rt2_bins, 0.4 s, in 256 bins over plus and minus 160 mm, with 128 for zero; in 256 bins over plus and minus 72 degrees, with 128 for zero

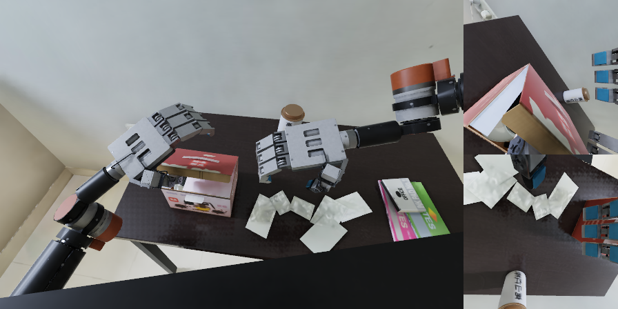R 425 -222 174, 20 -22 -96, -63 -78 4, 86, tips -100 -49 145, -128 -153 145, -100 -168 142, -74 -188 139. L 515 76 199, 44 -25 -86, 76 -42 50, 117, tips -103 43 145, -142 182 139, -112 198 138, -80 208 137. Base. Head -8 52. Camera 129 -9 692, 61 -8 -79, -13 -99 0

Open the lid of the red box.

0 128 128 128 128 128 128 97 128 128 128 128 128 128 128 128 128 128 128 128 169 113 164 128 126 135 49 128 128 128 128 128 128 128 128 128 128 128 128 128 128 128 128 128
